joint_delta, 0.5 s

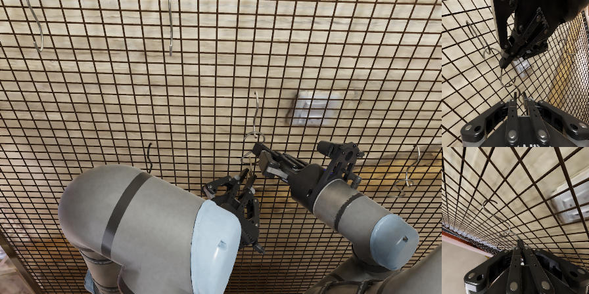R joints -55 -107 -150 55 95 44, 469 -101 1282, 70 60 -37, 25 -70 -67, 4. L joints -117 -138 -136 81 89 27, 450 -83 1197, 87 -45 -21, -50 -74 -45, 17. Camera 9 10 2234, 44 -4 -90, -2 -100 3

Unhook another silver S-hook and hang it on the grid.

R500500500500500500496 L501499506495498500501
